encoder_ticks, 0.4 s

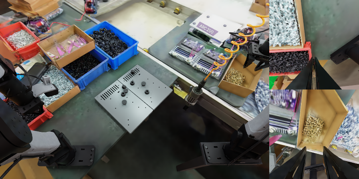R joints -25 113 99 -77 0 -2, 335 -464 128, -1 1 -100, -38 -92 -1, 44. L joints 37 75 51 -70 -1 80, 148 421 97, -6 -3 -100, -69 -72 6, 5. Camera -91 62 614, 54 -1 -84, -2 -100 0
1767,3331,3172,1170,2043,2022,44,2464,2906,2633,1253,2042,2958,5

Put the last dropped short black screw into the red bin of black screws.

1767,3331,3172,1170,2043,2022,45,2571,3044,2761,1300,2048,2897,0
